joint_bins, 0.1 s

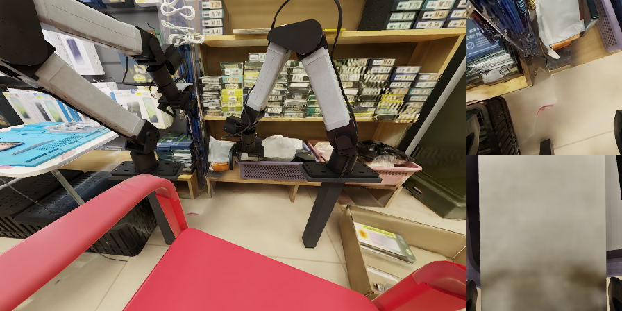R joints 60 121 53 -12 23 65, 229 -41 297, 41 -7 -91, -13 -99 1, 93. L joints -19 51 40 -50 0 0, 209 227 510, 46 -16 -87, -33 -94 0, 97. Camera -393 12 669, 87 3 -50, 3 -100 -1

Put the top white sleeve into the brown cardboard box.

128 128 129 128 128 128 227 128 128 128 128 128 128 255
